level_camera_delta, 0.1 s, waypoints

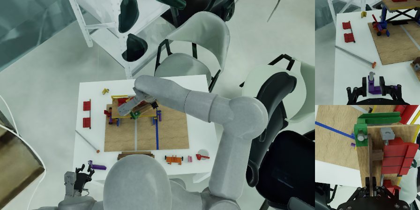R -32 986 446, 4 97 24, -52 -18 84, 4. L -359 1178 175, 12 44 89, 99 -4 -11, 26. Camera 1278, 0 92 40, 100 1 0

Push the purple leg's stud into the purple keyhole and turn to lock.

R500500500500500500496 L499510493503497504499
